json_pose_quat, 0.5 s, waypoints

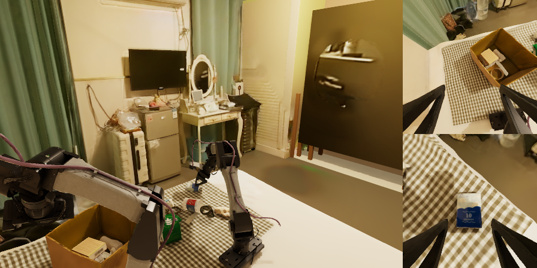R 474 -438 59, 43 35 -83, 63 -78 -1, 72. L 230 340 361, 65 -6 -76, -25 -96 -13, 89. Camera -439 409 772, 68 -66 -32, -69 -72 0
{"right": {"position": [0.474, -0.438, 0.059], "rotation": [0.100, -0.903, -0.316, -0.274], "gripper": 0.072}, "left": {"position": [0.230, 0.340, 0.361], "rotation": [0.019, -0.927, 0.141, -0.346], "gripper": 0.089}}

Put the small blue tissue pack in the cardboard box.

{"right": {"position": [0.490, -0.424, 0.025], "rotation": [0.103, -0.906, -0.310, -0.270]}, "left": {"position": [0.230, 0.340, 0.362], "rotation": [0.019, -0.927, 0.141, -0.347], "gripper": 0.090}}
